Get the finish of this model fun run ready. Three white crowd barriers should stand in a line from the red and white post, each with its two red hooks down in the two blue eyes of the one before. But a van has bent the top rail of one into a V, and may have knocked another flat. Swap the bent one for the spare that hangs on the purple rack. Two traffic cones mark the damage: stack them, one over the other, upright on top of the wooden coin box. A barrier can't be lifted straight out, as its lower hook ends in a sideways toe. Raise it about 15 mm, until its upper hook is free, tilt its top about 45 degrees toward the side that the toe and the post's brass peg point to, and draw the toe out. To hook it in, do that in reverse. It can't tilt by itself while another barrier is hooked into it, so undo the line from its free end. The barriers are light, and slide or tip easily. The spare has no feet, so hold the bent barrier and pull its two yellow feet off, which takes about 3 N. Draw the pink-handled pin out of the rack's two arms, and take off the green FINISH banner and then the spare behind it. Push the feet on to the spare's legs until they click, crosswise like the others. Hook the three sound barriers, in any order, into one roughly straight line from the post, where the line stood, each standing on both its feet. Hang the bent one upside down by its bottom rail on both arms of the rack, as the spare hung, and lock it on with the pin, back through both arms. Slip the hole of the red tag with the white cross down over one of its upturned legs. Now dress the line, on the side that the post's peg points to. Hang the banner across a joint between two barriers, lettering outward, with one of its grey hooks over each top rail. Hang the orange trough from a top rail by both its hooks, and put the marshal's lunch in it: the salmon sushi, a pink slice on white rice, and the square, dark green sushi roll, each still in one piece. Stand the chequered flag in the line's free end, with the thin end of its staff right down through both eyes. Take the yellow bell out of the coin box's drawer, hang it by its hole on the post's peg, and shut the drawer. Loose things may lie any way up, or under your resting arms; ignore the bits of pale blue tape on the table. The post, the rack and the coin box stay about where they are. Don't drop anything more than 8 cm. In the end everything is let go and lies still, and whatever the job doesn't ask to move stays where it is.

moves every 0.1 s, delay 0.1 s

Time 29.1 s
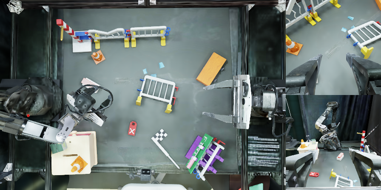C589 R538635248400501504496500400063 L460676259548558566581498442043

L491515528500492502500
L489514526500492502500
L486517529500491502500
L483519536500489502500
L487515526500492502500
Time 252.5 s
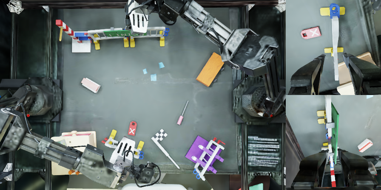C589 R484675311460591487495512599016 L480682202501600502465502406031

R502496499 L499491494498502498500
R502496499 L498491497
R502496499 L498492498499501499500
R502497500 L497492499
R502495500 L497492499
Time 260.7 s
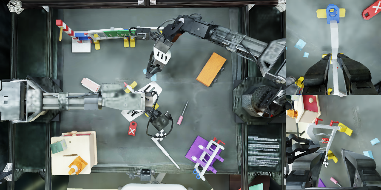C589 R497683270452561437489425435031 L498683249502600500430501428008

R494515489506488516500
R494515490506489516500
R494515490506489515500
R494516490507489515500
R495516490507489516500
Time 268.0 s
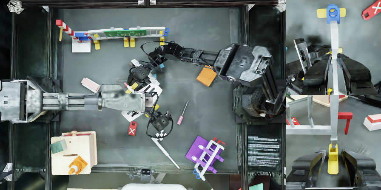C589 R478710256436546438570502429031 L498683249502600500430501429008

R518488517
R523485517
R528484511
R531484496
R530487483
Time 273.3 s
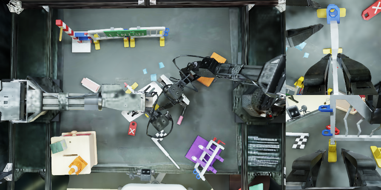C589 R505699237434545439569503428031 L498683249502600500430501429008

R489512487
R491510491
R495507496
R498504499
R501503501500500500468
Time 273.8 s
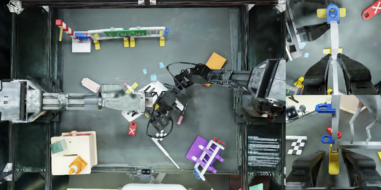C589 R501702232435545439569503428031 L498683249502600500430501429008

R502502502500500500468
R501508501500500500482
R501515500500500499485
R502519499500499499485
R502518499499500499485
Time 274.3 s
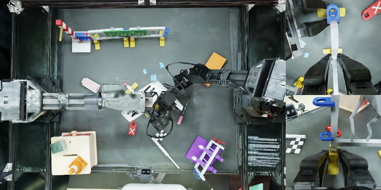C589 R500704232435545439569503428015 L498683249502600500430501429008

R502516499
R502515499500500499490
R502511499500499499517
R502507498500499499517
R502503499500500499514
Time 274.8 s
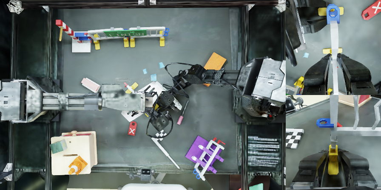C589 R500709232435546439569502428023 L498683249502600500430501429008

R502503499
R502503499
R502503499
R502502499
R510498506
R516495511
R520492515
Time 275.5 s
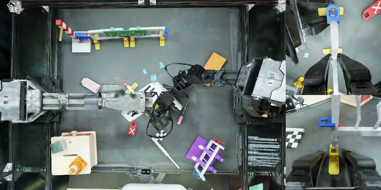C589 R501709232436546439570503429031 L498683249502600500430501429008

R516494513
R515495511
R514496508
R514497508
R512497508
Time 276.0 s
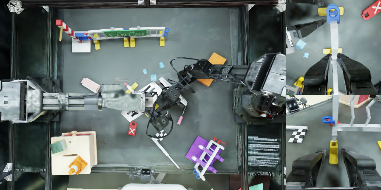C589 R506706237436546439570503429031 L498683249502600500430501429008

R512497507
R512497507
R511499505
R508500504
R507501501
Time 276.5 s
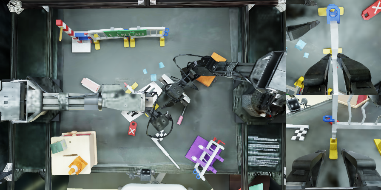C589 R508704239435546439570503429031 L498683249502600500430501429008

R505502501
R503502501
R503501500
R503502501
R503502501
R503502501
R503502500
R503501501
R503502501
R503502501
R503501501
R503502501
R503502501
R503502501
R503502501
R503501502
R503501501
R503502501
R503502501
R503502501
R503502501
R503502500
R503502501
R503502501
R503502502
R503501501
R503502501
R501483492494499497494 L495488491500503497493
R499464483489497495494 L490477481500505494493
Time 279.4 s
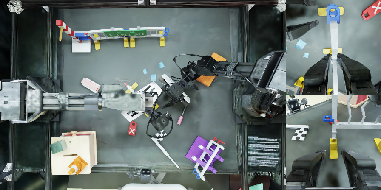C589 R508704239436546438570501428031 L498683249502600500430501429008

R501451475487494492500 L484462470500508491493
R505448470486492489500 L479456463499510489493
R511454469488492485500 L475455463498511489493
R514461471489492484500 L472456465498511489493
R515472475491493485500 L472463470498509490493
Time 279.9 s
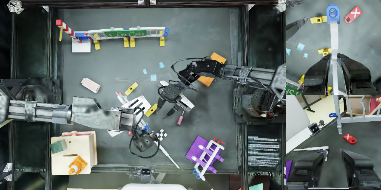C589 R510685228449542425571472436026 L490666236515599498423510437008

R514481479493493487500 L473469474498509491493
R512487483495494488500 L476475478498507492493
R513490483494494486500 L476477480498507493493
R515493480494494483500 L475478481498507493493
R517496480494494480500 L483486487499505495493
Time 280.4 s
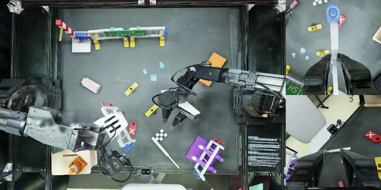C589 R516678218466543416566448447026 L479652226527596492418519446008

R518497480495494480500 L493495493499503498493
R519498482496494480500 L499502498
R518499483497494479500 L502503500500500500493
R518499485499494479500 L502503500
R519501486500494478500 L502503500
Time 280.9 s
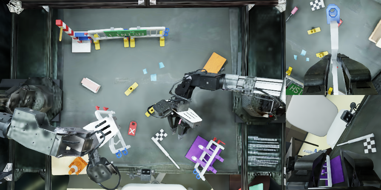C589 R525678209488544411548424456026 L476649223530595490417521448008

R519502487501495478500 L501503500
R519502488501495478500 L501503500
R519501489502495479500 L501503500
R519501491503495479500 L500503500
R519501492505496479500 L501503500
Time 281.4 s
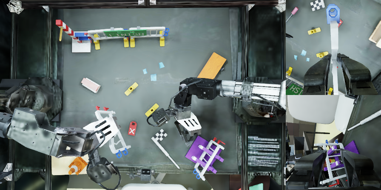C589 R535678204510546412521413456026 L476649223531595490417521448008

R518500493506496479500 L501502500
R517501494507496480500 L501502500
R518501495507496480500 L501502500
R517501496508497480500 L501502500
R517501497509497480500
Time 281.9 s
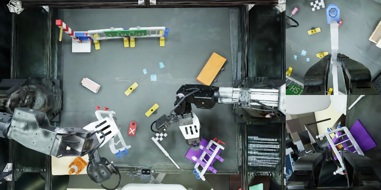C589 R544678201529549418494415448026 L476649223531595490417522448008

R516500497510497481500 L501502500
R516500498511497481500 L500502500
R515500499512498482500 L501502500
R515501500512498482500 L501502500
R514501501513498483500
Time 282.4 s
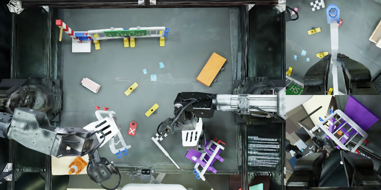C589 R553678201547550427471431434026 L476649223531595490417522448008

R513500502514499483500 L500502500
R513499502515499484500
R513500503515499484500 L501502500
R513500503516499485500
R511500503516499486500 L501502500
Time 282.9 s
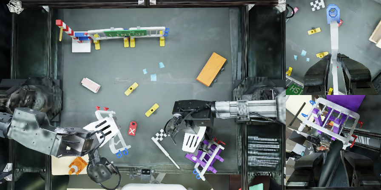C589 R560677202560552439456458420026 L476649223531595490417522448008

R507501502510499491500
R506501502510500492500 L501502500
R506501504512500491500
R506500503511500491500
R507500503512500491500
